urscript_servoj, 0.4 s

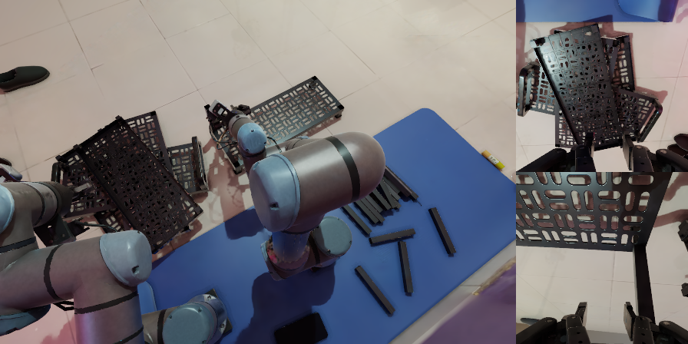R joints 80 -80 139 -203 -86 -6, 567 -179 194, 81 -8 -58, 5 100 -7, 45. L joints 71 -126 112 -102 -80 -15, 377 290 421, 45 2 -89, 1 100 3, 36. Camera -2 24 1003, 34 -20 -92, -51 -86 0
servoj([1.3877, -1.4023, 2.4258, -3.5368, -1.5092, -0.1133]) # right
rq_move(123) # right
servoj([1.2408, -2.1906, 1.9625, -1.7795, -1.4032, -0.2575]) # left
rq_move(150) # left

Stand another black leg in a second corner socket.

servoj([1.1458, -1.4616, 2.3983, -3.1739, -1.6461, -0.3627]) # right
rq_move(122) # right
rq_move(149) # left
